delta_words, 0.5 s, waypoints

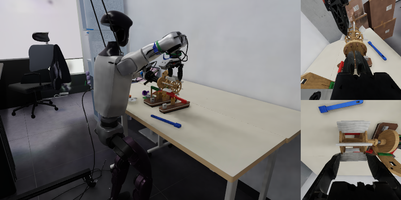R 131 224 978, 10 99 8, -60 0 80, 58. L 53 257 1053, 68 16 -71, -71 41 -58, 3. Camera 424, 0 33 94, 100 0 0

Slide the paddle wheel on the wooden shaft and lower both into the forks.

R left 1 away 1 tipaway 0 close 11 L right 14 down 3 near 20 tipaway 1 close 1
